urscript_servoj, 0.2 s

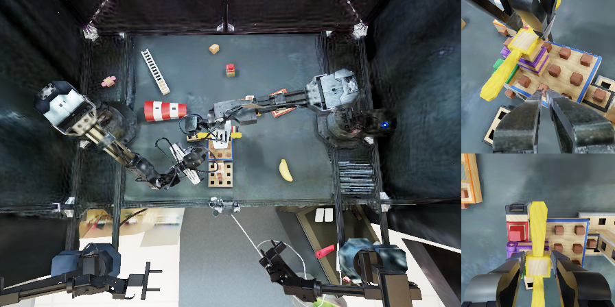R joints 7 27 -22 1 84 8, -69 14 130, -1 -1 -100, -100 1 1, 30. L joints -44 12 26 66 67 -108, -127 78 122, 55 -64 -53, -82 -53 -21, 0. Camera -310 -5 1035, 19 -1 -98, -1 -100 1
servoj([0.1239, 0.4775, -0.3802, 0.0157, 1.4654, 0.1396]) # right
rq_move(135) # right
servoj([-0.7612, 0.2093, 0.4542, 1.1454, 1.1664, -1.8814]) # left
rq_move(255) # left

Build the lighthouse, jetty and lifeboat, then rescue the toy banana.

servoj([0.1171, 0.4787, -0.3719, 0.0094, 1.4574, 0.1333]) # right
rq_move(178) # right
